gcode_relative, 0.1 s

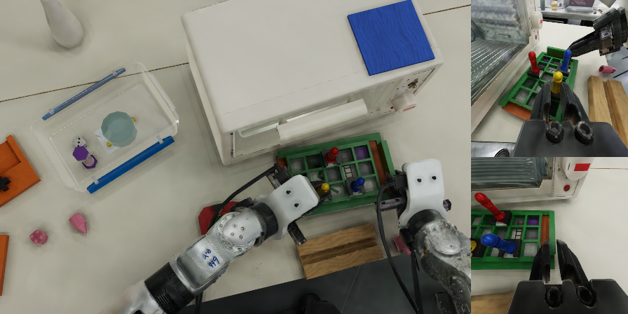R 265 -258 28, 78 -1 -62, -1 -100 1, 9. L 267 -144 42, 28 -88 -39, -95 -31 0, 10. Camera 142 16 819, 25 -5 -97, -21 -98 0

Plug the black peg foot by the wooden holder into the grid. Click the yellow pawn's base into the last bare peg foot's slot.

T1 G91 G1 X0.9 Y-1.3 Z1.0 A-0.3 B-0.3 C-0.3 S0.0
T2 G91 G1 X0.8 Y0.8 Z-1.0 A-0.1 B0.3 C0.2 S0.0
